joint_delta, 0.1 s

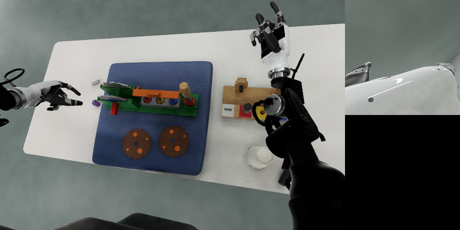R joints 49 -9 29 29 13 12 26, 637 -220 274, 59 40 70, 80 -35 -48, 96, tips -34 81 226, -22 195 195, -40 120 159, -60 125 150, -80 130 142. L joints -120 65 46 -105 8 0 43, 379 299 216, 18 -69 -70, 65 62 -44, 51, tips 36 109 226, 30 177 207, 41 123 159, 61 128 151, 82 135 145. Camera 228 -136 745, 22 23 -95, 14 -97 -20

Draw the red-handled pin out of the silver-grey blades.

L447421551469429614509492t500502500i500498500
